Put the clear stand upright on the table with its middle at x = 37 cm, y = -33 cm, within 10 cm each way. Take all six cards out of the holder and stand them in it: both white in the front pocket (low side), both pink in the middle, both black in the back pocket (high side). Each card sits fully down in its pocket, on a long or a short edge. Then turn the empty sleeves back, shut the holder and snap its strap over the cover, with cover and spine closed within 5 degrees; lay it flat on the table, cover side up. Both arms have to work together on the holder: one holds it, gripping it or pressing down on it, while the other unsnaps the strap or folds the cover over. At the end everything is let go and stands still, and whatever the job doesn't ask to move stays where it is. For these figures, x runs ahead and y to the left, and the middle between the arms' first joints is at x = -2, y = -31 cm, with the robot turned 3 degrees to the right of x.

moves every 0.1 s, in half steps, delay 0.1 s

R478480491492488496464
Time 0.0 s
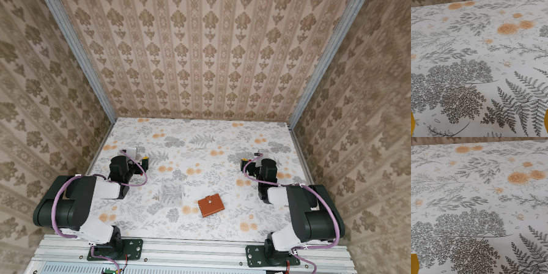C550 R567692375498543590600505500093 L416693382497540592599513498093

R455458484482474491464
R433440477475462487460
R417426480475454487469
R408460466469452485480
R406496452461450484495
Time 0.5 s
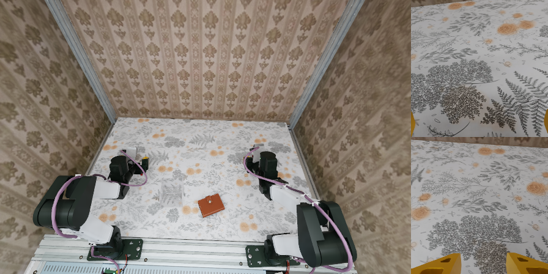C550 R557681374485552584598499518028 L416693382497540592599513498093

R432512457469462487500
R434504459473464489500
R426494463477462489500
R433482473484468493500
R427482473484464491500
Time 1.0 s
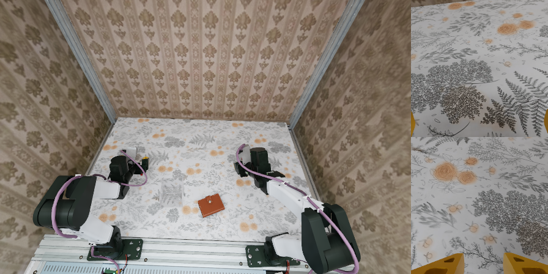C550 R544684367474567570592497538028 L416693382497540592599513498093

R426494467479462489500
R437498473482468491500
R431500469480466491500
R426502463475464489500
R435498471480468493500
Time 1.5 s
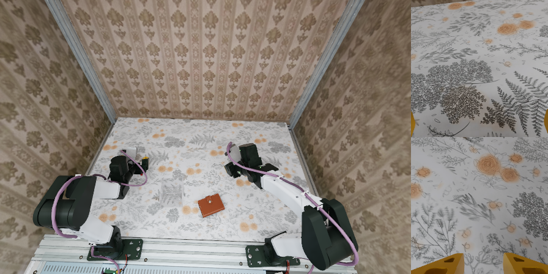C550 R532683363466575556583496555028 L416693382497540592599513498093

R430498467480464493500
R430500461478462491500
R436500467480466493500
R430498463480464493500
R428500459478462491500
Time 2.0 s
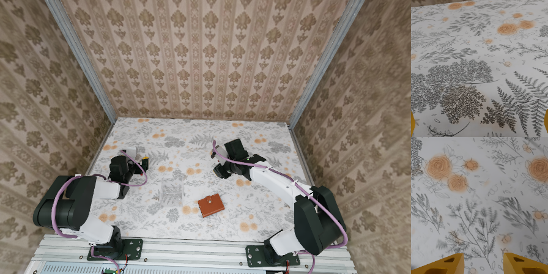C550 R518683358460583539569499572028 L416693382497540592599513498093

R436498465480466491500
R432498459478464491500
R432500453475462489500
R440500459478468493500
R436502453476464491500
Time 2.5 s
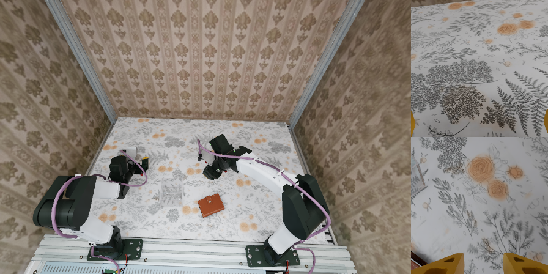C550 R504683354458588522552504585028 L416693382497540592599513498093

R434502449473462489500
R440500457478466491500
R436502451476464491500
R437506445471462489500
R446504452474466491500
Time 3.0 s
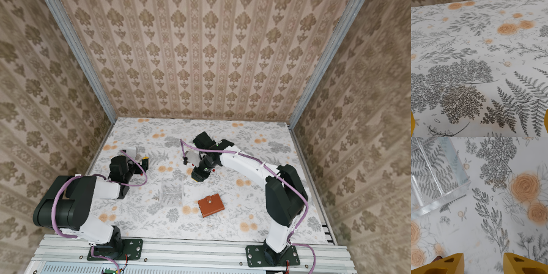C550 R492683351460592507537509592028 L416693382497540592599513498093

R441510445471464489500
R441512439469462487500
R450510446471466489500
R445512440469464487500
R451514436467462485500
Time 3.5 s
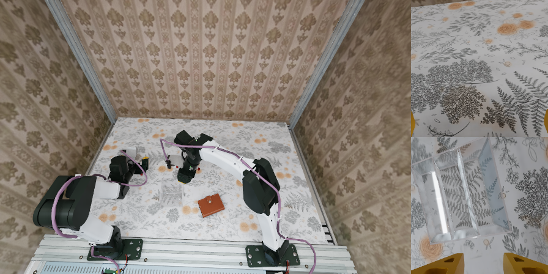C550 R478684347464593491518517597028 L416693382497540592599513498093

R455510442471466487500
R467522433471470487500
R481526433471476485500
R481524443473478487500
R490520452477484489500
